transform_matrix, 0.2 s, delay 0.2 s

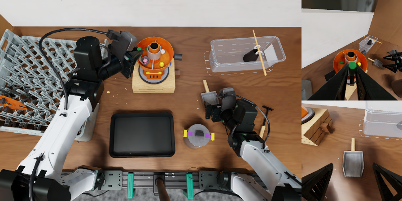R 313 -236 69, 77 16 -62, 20 -98 0, 89. L 411 79 286, 65 -70 -31, -72 -69 4, 14. Camera 64 35 789, 33 1 -94, 1 -100 0
right matrix: 0.607 0.200 0.769 0.313 0.124 -0.980 0.157 -0.236 0.785 0.000 -0.619 0.069; gripper: 0.089
left matrix: 0.244 -0.722 0.647 0.411 -0.195 -0.690 -0.697 0.079 0.950 0.044 -0.309 0.286; gripper: 0.014

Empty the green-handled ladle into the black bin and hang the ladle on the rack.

right matrix: 0.607 0.199 0.769 0.313 0.122 -0.980 0.158 -0.236 0.785 -0.002 -0.619 0.069; gripper: 0.090
left matrix: 0.222 -0.770 0.598 0.366 -0.202 -0.637 -0.744 0.098 0.954 0.044 -0.297 0.291; gripper: 0.000
